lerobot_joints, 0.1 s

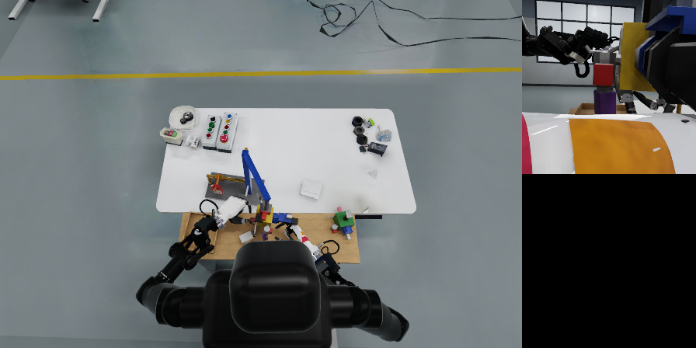R joints -12 -20 43 102 -85 -18 9, 275 -46 110, 11 98 17, 99 -12 4, 32, tips -71 110 181, -80 171 201, -69 120 144, -87 119 134, -108 124 126. L joints -8 22 -54 -100 123 -15 7, 355 68 74, -20 -72 -67, 97 -24 -2, 28, tips -1 141 171, 5 193 183, 17 144 132, 32 153 122, 53 161 116. Camera -15 8 1237, 44 1 -90, 1 -100 -1
{"right_j1.pos": -11.8, "right_j2.pos": -20.5, "right_j3.pos": 42.6, "right_j4.pos": 101.7, "right_j5.pos": -85.3, "right_j6.pos": -17.9, "right_j7.pos": 9.0, "right_grip.pos": 34, "right_thumb_x.pos": -70.9, "right_thumb_y.pos": 110.2, "right_thumb_z.pos": 181.1, "right_index_x.pos": -80.1, "right_index_y.pos": 170.9, "right_index_z.pos": 200.5, "right_middle_x.pos": -69.1, "right_middle_y.pos": 119.8, "right_middle_z.pos": 144.5, "right_ring_x.pos": -87.0, "right_ring_y.pos": 119.3, "right_ring_z.pos": 134.0, "right_little_x.pos": -107.9, "right_little_y.pos": 124.2, "right_little_z.pos": 126.5, "left_j1.pos": -8.4, "left_j2.pos": 22.1, "left_j3.pos": -54.3, "left_j4.pos": -99.7, "left_j5.pos": 122.9, "left_j6.pos": -15.5, "left_j7.pos": 6.8, "left_grip.pos": 30, "left_thumb_x.pos": -0.8, "left_thumb_y.pos": 140.8, "left_thumb_z.pos": 170.7, "left_index_x.pos": 4.5, "left_index_y.pos": 193.5, "left_index_z.pos": 183.2, "left_middle_x.pos": 16.6, "left_middle_y.pos": 143.6, "left_middle_z.pos": 131.7, "left_ring_x.pos": 32.3, "left_ring_y.pos": 152.7, "left_ring_z.pos": 122.3, "left_little_x.pos": 53.2, "left_little_y.pos": 161.3, "left_little_z.pos": 116.1}

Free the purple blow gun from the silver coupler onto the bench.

{"right_j1.pos": -11.8, "right_j2.pos": -20.3, "right_j3.pos": 42.4, "right_j4.pos": 101.6, "right_j5.pos": -85.4, "right_j6.pos": -17.8, "right_j7.pos": 8.8, "right_grip.pos": 39, "right_thumb_x.pos": -70.8, "right_thumb_y.pos": 110.7, "right_thumb_z.pos": 181.1, "right_index_x.pos": -80.1, "right_index_y.pos": 170.1, "right_index_z.pos": 200.5, "right_middle_x.pos": -69.1, "right_middle_y.pos": 119.8, "right_middle_z.pos": 144.5, "right_ring_x.pos": -87.0, "right_ring_y.pos": 119.3, "right_ring_z.pos": 134.0, "right_little_x.pos": -107.9, "right_little_y.pos": 124.2, "right_little_z.pos": 126.4, "left_j1.pos": -8.4, "left_j2.pos": 22.1, "left_j3.pos": -54.3, "left_j4.pos": -99.7, "left_j5.pos": 122.9, "left_j6.pos": -15.5, "left_j7.pos": 6.8, "left_grip.pos": 36, "left_thumb_x.pos": -0.8, "left_thumb_y.pos": 141.3, "left_thumb_z.pos": 170.5, "left_index_x.pos": 4.6, "left_index_y.pos": 192.8, "left_index_z.pos": 183.1, "left_middle_x.pos": 16.6, "left_middle_y.pos": 143.6, "left_middle_z.pos": 131.7, "left_ring_x.pos": 32.3, "left_ring_y.pos": 152.7, "left_ring_z.pos": 122.3, "left_little_x.pos": 53.2, "left_little_y.pos": 161.3, "left_little_z.pos": 116.1}
